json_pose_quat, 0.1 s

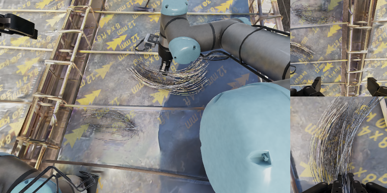R 519 9 66, -8 3 -100, 97 -21 -9, 15. L 370 366 423, 46 2 -89, 1 100 3, 87. Camera 79 1 767, 41 10 -91, 13 -99 -6
{"right": {"position": [0.519, 0.009, 0.066], "rotation": [0.038, -0.778, -0.626, 0.021], "gripper": 0.015}, "left": {"position": [0.370, 0.366, 0.423], "rotation": [0.237, 0.009, 0.972, 0.012], "gripper": 0.087}}

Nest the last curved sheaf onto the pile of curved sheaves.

{"right": {"position": [0.522, 0.012, 0.046], "rotation": [0.040, -0.781, -0.622, 0.022], "gripper": 0.000}}
